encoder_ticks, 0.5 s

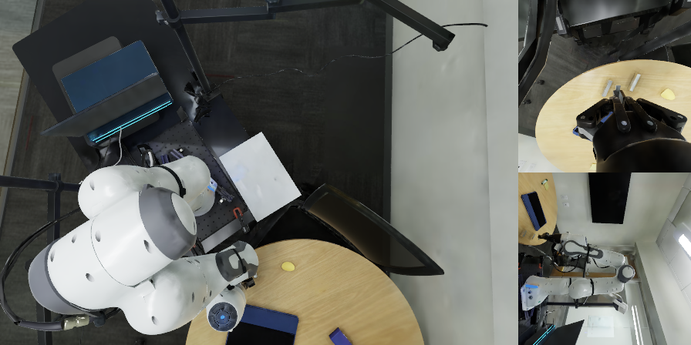R joints 1 4 -7 -166 1 174 2, 354 -40 57, 7 -1 -100, 18 98 0, 9. Camera 162 189 1067, -10 6 -99, 57 82 -1
2057,2092,1967,156,2054,4026,2074,9

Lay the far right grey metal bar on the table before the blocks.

1883,2277,2005,248,2129,4165,2116,0
